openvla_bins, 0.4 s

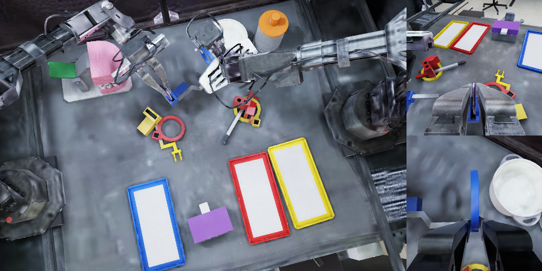R 37 -178 845, -25 -23 94, 76 -65 5, 7. L -91 -109 793, 59 73 35, -76 64 -6, 2. Camera 887, -1 -24 -97

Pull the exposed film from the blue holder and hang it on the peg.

128 128 129 128 128 128 0 128 128 128 128 128 128 0
